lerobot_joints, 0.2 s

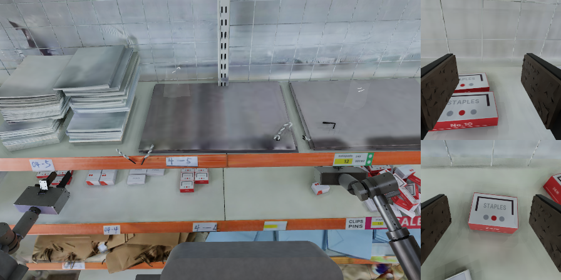R joints 101 -88 -85 -104 4 64 21, 562 -402 55, 76 -11 -64, -7 -99 8, 65. L joints 94 99 -116 -87 -99 23 81, 539 628 59, 98 -11 -13, -10 -99 6, 51. Camera -87 27 918, 68 2 -73, 0 -100 -3
{"right_j1.pos": 101.2, "right_j2.pos": -88.5, "right_j3.pos": -85.2, "right_j4.pos": -104.3, "right_j5.pos": 4.4, "right_j6.pos": 64.4, "right_j7.pos": 21.3, "right_grip.pos": 84, "left_j1.pos": 94.0, "left_j2.pos": 99.0, "left_j3.pos": -115.7, "left_j4.pos": -86.7, "left_j5.pos": -98.8, "left_j6.pos": 22.6, "left_j7.pos": 80.7, "left_grip.pos": 66}

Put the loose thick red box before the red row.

{"right_j1.pos": 100.9, "right_j2.pos": -89.8, "right_j3.pos": -84.6, "right_j4.pos": -102.9, "right_j5.pos": 3.2, "right_j6.pos": 62.1, "right_j7.pos": 23.8, "right_grip.pos": 85, "left_j1.pos": 94.0, "left_j2.pos": 99.0, "left_j3.pos": -115.7, "left_j4.pos": -86.7, "left_j5.pos": -98.8, "left_j6.pos": 22.6, "left_j7.pos": 80.7, "left_grip.pos": 64}
